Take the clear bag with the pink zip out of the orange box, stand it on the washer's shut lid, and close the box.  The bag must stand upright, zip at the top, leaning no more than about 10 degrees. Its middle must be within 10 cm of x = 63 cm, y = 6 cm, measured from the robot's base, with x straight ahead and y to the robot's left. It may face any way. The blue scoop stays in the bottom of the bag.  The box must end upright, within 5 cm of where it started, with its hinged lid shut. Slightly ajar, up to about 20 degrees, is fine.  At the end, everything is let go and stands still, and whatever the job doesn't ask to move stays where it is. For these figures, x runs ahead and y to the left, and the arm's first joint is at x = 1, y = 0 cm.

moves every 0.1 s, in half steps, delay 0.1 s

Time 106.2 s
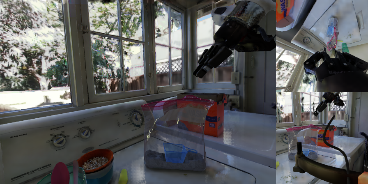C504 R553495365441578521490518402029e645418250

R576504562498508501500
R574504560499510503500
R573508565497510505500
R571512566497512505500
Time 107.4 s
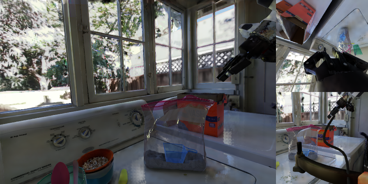C504 R587501388439572533468516407029e645418256

R572534580499516503500
R569534577499516503500
R569538579497518505500
R571540578497518505500
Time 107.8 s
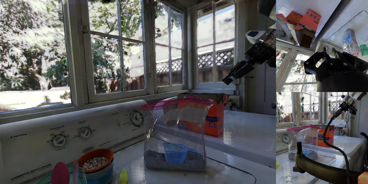C504 R598505397440570539458514410029e643419261

R569540577499516504500
R569544579499516504500
R570546581499518504500
R567546579499518504500
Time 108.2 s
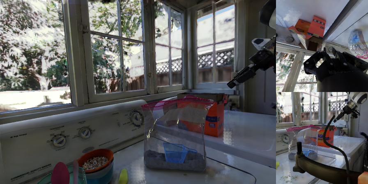C504 R608510405441567545448512415029e639420268

R567550579499518504500
R565552580499518504500
R565552578499518504500
R565554580497518505500
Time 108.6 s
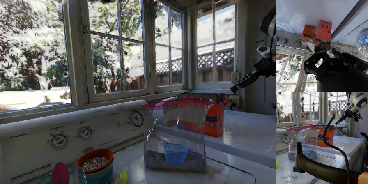C504 R617516413444564552439509422029e636423276

R563558581497520505500
R561558579499520504500
R559562580499520504500
R555566579500520506500
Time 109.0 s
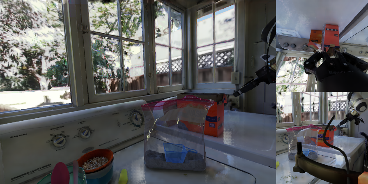C504 R627523421447562558429506430029e633427285

R550564577500518506500
R535552564499512503500
R525548557501510502500
R517542553501508502500
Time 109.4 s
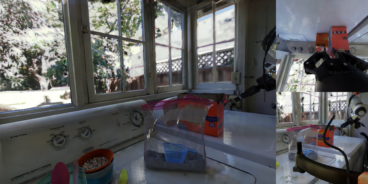C504 R634530429451560563422502437029e631432293

R513540548501508502500
R512538544500506500500
R513534540500506500500
R512530536
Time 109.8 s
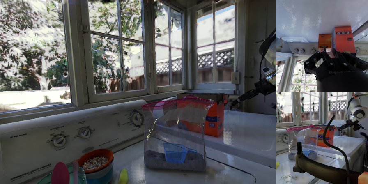C504 R635535433453559565419500441029e629436298

R511526534502504499500
R510526532502504499500
R510526530501504497500
R509524529499504498500
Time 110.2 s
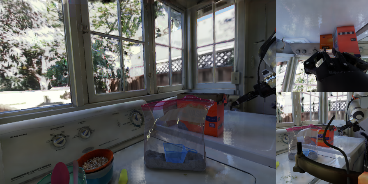C504 R636537435454558567417499444029e629438300

R508520525
R507516523
R507514521
R504512520
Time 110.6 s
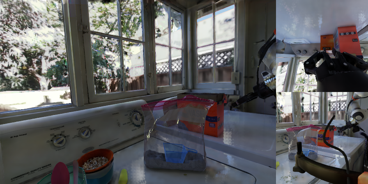C504 R637538436454558567417499445029e629439302

R504512520
R504512518
R505512515
R506510511
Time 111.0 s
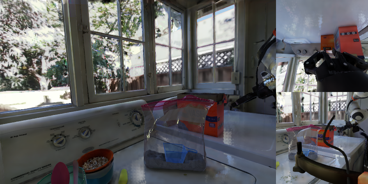C504 R637539438454558567417499444029e629440302

R504506507
R501502504
hold
R499496498
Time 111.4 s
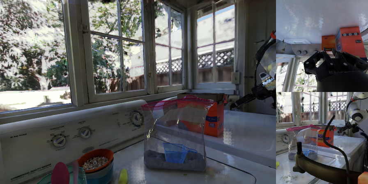C504 R637540439455559567417500445029e628441304

R501496496
R501498496
R501498496
R499498496
R499498496
R499498496
R499498496
R487508506500498500470
R476518516500498500470
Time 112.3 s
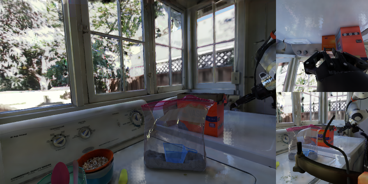C504 R637540439456559568416500445027e628441304

R463522529500500500474
R459524542500500500484
R476500550502502499494
R495474550
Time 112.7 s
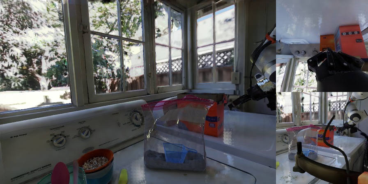C504 R632541441454559567417499444000e627442305

R512452544
R520438538
R522432529
R519428521
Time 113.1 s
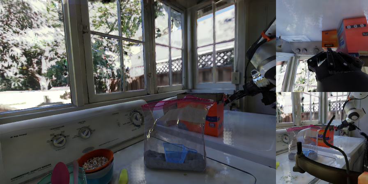C504 R633535448455558568416500446000e627443306

R510424512
R502422506
R492422494
R483422486
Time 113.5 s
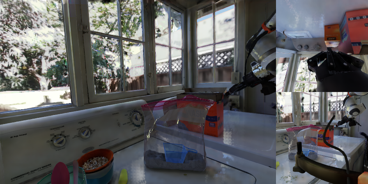C504 R635523450456558569416500446000e628441304

R472428477
R464432467
R455444458
R450454447
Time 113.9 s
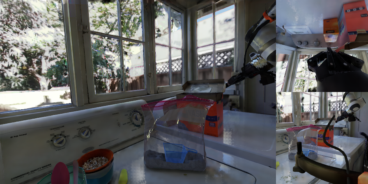C504 R632511450455557569416500446000e629437299

R445464440
R443472432495498497500
R440482429495498497500
R438490425
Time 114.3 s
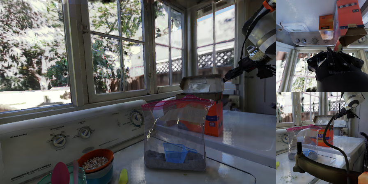C504 R624504445456557569416501446000e628432292

R433506421
R430518419
R444520430
R451526438
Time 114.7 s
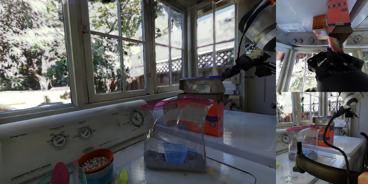C504 R615504437456558569416501446000e628428286

R462528447
R466528452
R470526459
R477518467
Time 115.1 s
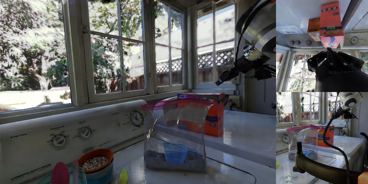C504 R609507431456559568416500446000e628426282

R483518474
R488518476
R489520478
R489520478
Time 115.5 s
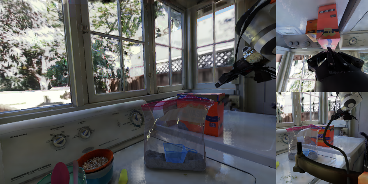C504 R607510429456559568416500446000e628426282

R488520481
R488520481
R488516483
R491512486
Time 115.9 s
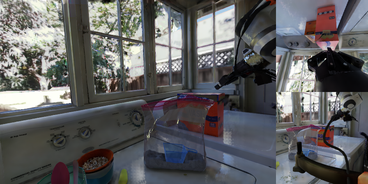C504 R606512427456559568416499446000e628426282

R494508487
R494506489
R494506489
R495504491
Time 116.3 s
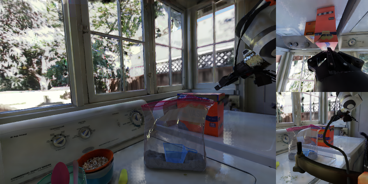C504 R605513427456559568416500445000e627426282

R498502492
R501498496
R503498497
R504498499
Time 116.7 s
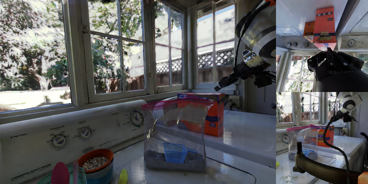C504 R605514426456559568417501445000e627426281

hold
hold
hold
R517462482501498502540
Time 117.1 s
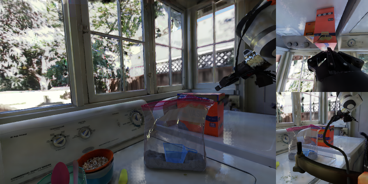C504 R605513426456559568416501445000e628425280

R536426461501500502540
R553392443498498501540
R560372426499500503540
R541404437497500503540
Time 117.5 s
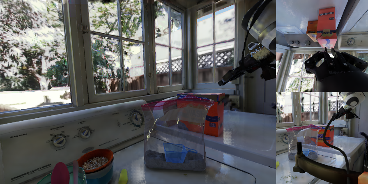C504 R610504423456559568417502445026e632423275

R521444453497500503540
R507484470496500501540
R502508487496500499535
R501514497495502497525
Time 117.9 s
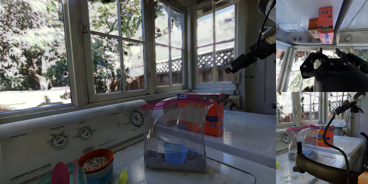C504 R614493416454557569417500444063e640419264

R501510502495502497516
R499504504497502497507
R500502506
R500500506
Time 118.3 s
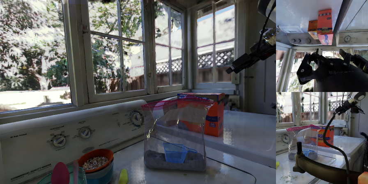C504 R614494415455558567417500445084e640419264

R502502506
R504502507
R504500507
R504500505
